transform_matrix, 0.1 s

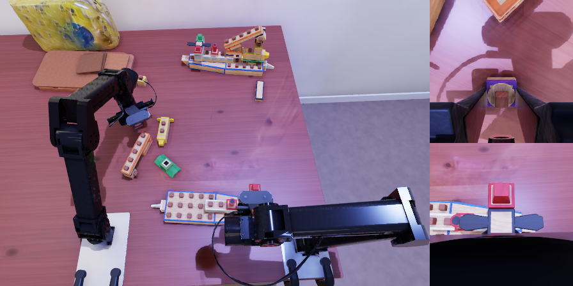R 74 -146 115, 49 -1 -87, 2 -100 3, 31. L 413 278 15, 0 0 -100, -53 85 0, 31. Camera -110 -43 851, 47 2 -88, 4 -100 0
right matrix: 0.872 0.016 0.488 0.074 0.026 -1.000 -0.014 -0.146 0.488 0.025 -0.872 0.115; gripper: 0.031
left matrix: -0.850 -0.527 -0.002 0.413 -0.527 0.850 -0.002 0.278 0.002 -0.001 -1.000 0.015; gripper: 0.031

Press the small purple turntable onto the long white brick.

right matrix: 0.866 -0.002 0.500 0.076 0.000 -1.000 -0.004 -0.145 0.500 0.003 -0.866 0.113; gripper: 0.000
left matrix: -0.850 -0.527 -0.002 0.413 -0.527 0.850 0.000 0.278 0.002 0.001 -1.000 0.015; gripper: 0.000
